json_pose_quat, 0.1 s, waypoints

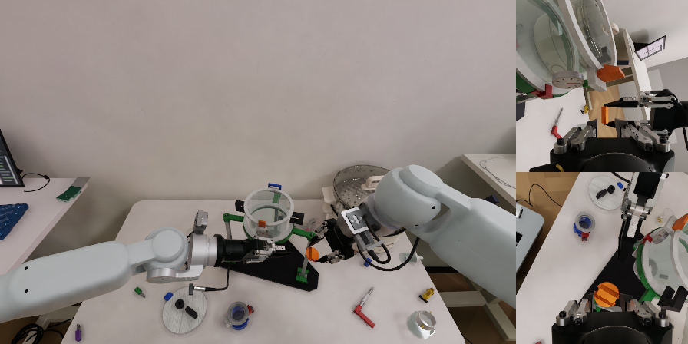R 440 -141 277, 20 35 -91, 88 34 32, 37. L 435 -76 292, 20 -92 -33, -19 -37 91, 25. Camera 100 -9 833, 76 2 -65, 2 -100 -1
{"right": {"position": [0.440, -0.141, 0.277], "rotation": [0.016, -0.535, -0.819, -0.206], "gripper": 0.037}, "left": {"position": [0.435, -0.076, 0.292], "rotation": [0.562, 0.816, -0.024, 0.137], "gripper": 0.025}}

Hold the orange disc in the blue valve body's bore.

{"right": {"position": [0.441, -0.137, 0.277], "rotation": [0.018, -0.536, -0.818, -0.208], "gripper": 0.000}, "left": {"position": [0.435, -0.076, 0.293], "rotation": [0.562, 0.815, -0.025, 0.137]}}
